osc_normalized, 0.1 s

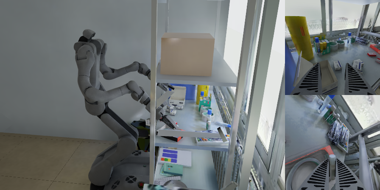R 389 -385 59, 75 -28 -59, 28 -68 68, 17. L 359 163 137, 76 -51 -41, -56 -83 0, 78. Base. Camera 308 -1878 828, -9 94 -34, 100 9 0

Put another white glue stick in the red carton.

[0.001, 0.001, -0.015, 0.000, 0.000, 0.000, 1.00, 0.000, 0.000, 0.000, 0.000, 0.000, 0.000, -0.33, 0.000, 0.000, 0.000]
